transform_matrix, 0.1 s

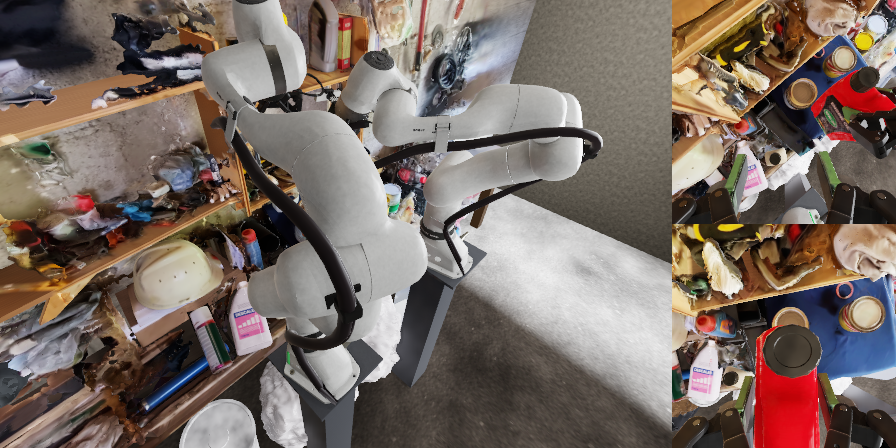R 271 -26 441, 49 2 -87, -12 -99 -9, 56. L 299 131 581, 37 -29 -88, -62 -79 0, 60. Camera -425 614 976, 54 -52 -66, -69 -72 0
right matrix: 0.863 -0.118 0.491 0.271 -0.145 -0.989 0.016 -0.026 0.484 -0.085 -0.871 0.441; gripper: 0.056
left matrix: 0.694 -0.617 0.372 0.299 -0.544 -0.787 -0.291 0.131 0.472 -0.001 -0.881 0.581; gripper: 0.060

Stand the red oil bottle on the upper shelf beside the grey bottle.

right matrix: 0.853 -0.150 0.500 0.275 -0.161 -0.987 -0.022 -0.056 0.497 -0.062 -0.866 0.525; gripper: 0.034
left matrix: 0.694 -0.617 0.372 0.299 -0.544 -0.787 -0.291 0.131 0.472 -0.001 -0.882 0.581
